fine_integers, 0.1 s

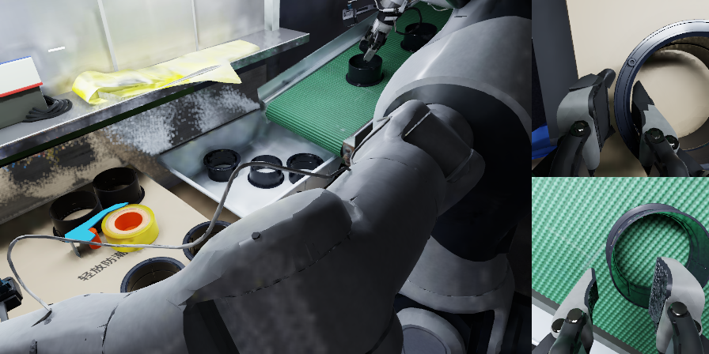R 374 -433 369, 35 3 -94, 50 -85 16, 43. L 355 625 188, 62 -19 -76, -21 -98 7, 12. Camera -95 656 746, 50 -63 -59, -78 -62 0
37412,-43340,36879,29120,8265,5366,4343,35464,62458,18826,28143,-2635,10146,1242

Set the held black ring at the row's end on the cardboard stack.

37224,-42870,34253,29208,8300,5424,4408,35424,62516,18638,28141,-2644,10148,0
